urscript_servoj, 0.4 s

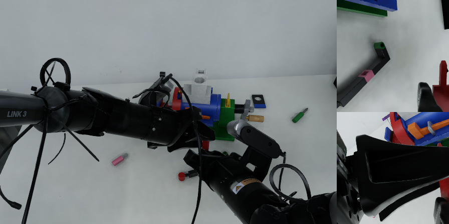R joints 63 100 -33 57 -44 18, 289 -26 114, 82 32 -47, -7 -77 -64, 3. L joints -26 108 -59 -89 39 49, 328 -24 122, 20 -78 -59, -18 -62 77, 28. Camera -12 20 547, 69 4 -72, 0 -100 -5
servoj([1.1019, 1.7463, -0.5825, 0.9987, -0.7654, 0.3153]) # right
rq_move(247) # right
servoj([-0.4501, 1.8917, -1.0318, -1.5455, 0.6806, 0.8634]) # left
rq_move(183) # left

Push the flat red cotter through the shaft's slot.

servoj([1.1019, 1.7463, -0.5807, 0.9987, -0.7654, 0.3153]) # right
rq_move(255) # right
servoj([-0.3971, 1.8230, -0.9971, -1.4708, 0.7224, 0.8203]) # left
rq_move(180) # left
